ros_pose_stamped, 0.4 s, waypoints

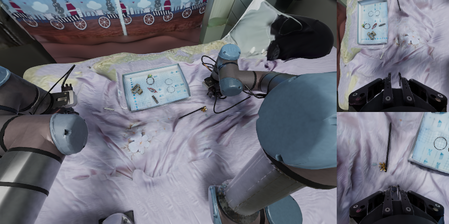R 538 -292 63, -1 -2 -100, 93 37 -2, 20. L 440 341 269, 14 0 -99, -99 -3 -14, 24. Camera 162 36 785, 40 -9 -91, -21 -98 0
right_pose: {position: {x: 0.5378, y: -0.2923, z: 0.0629}, orientation: {x: 0.560, y: 0.828, z: -0.011, w: 0.002}}
right_gripper: {position: 0.0198}
left_pose: {position: {x: 0.4400, y: 0.3410, z: 0.2690}, orientation: {x: -0.715, y: 0.695, z: -0.051, w: 0.051}}
left_gripper: {position: 0.0241}

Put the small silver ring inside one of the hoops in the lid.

right_pose: {position: {x: 0.5798, y: -0.2018, z: 0.1195}, orientation: {x: 0.560, y: 0.829, z: -0.004, w: 0.005}}
right_gripper: {position: 0.0003}
left_pose: {position: {x: 0.4400, y: 0.3410, z: 0.2691}, orientation: {x: -0.715, y: 0.695, z: -0.052, w: 0.051}}
left_gripper: {position: 0.0237}
